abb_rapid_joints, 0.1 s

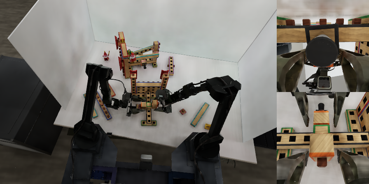R joints 19 18 48 81 39 -147, 252 -51 62, -2 66 -75, 100 5 2, 54. L joints -14 45 48 -107 82 -176, 244 23 65, 5 -98 -17, 100 5 2, 55. Camera -197 31 996, 50 3 -87, 7 -100 1
T_ROB_R: MoveAbsJ [19.0,18.1,47.5,81.4,39.3,-147.2], vmax, fine, tool0;
T_ROB_R: g_MoveTo 54.4;
T_ROB_L: MoveAbsJ [-13.7,45.4,47.9,-107.2,81.6,-176.5], vmax, fine, tool0;
T_ROB_L: g_MoveTo 55.1;

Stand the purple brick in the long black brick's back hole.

T_ROB_R: MoveAbsJ [18.2,17.3,48.1,80.2,39.7,-146.9], vmax, fine, tool0;
T_ROB_R: g_MoveTo 55.6;
T_ROB_L: MoveAbsJ [-12.6,45.0,47.5,-106.8,81.0,-176.5], vmax, fine, tool0;
T_ROB_L: g_MoveTo 55.3;
